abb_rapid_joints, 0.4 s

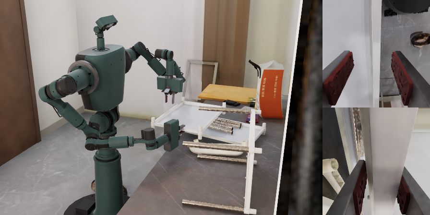R joints 114 -121 84 67 60 -57 7, 428 76 143, 28 96 -1, 0 1 100, 21. L joints -128 -74 148 -142 -62 133 -4, 279 295 213, 0 0 -100, -99 11 0, 36. Camera 942 -1676 929, -32 88 -34, 94 34 0
T_ROB_R: MoveAbsJ [114.0,-120.8,83.5,66.6,60.4,-56.7,7.4], vmax, fine, tool0;
T_ROB_R: g_MoveTo 21.3;
T_ROB_L: MoveAbsJ [-128.5,-74.1,147.8,-141.9,-61.9,133.2,-4.0], vmax, fine, tool0;
T_ROB_L: g_MoveTo 35.9;

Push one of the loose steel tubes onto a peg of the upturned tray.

T_ROB_R: MoveAbsJ [105.3,-116.3,83.2,81.3,59.8,-62.9,11.9], vmax, fine, tool0;
T_ROB_R: g_MoveTo 0.0;
T_ROB_L: MoveAbsJ [-136.0,-72.5,140.4,-128.5,-69.3,134.1,-14.1], vmax, fine, tool0;
T_ROB_L: g_MoveTo 35.6;
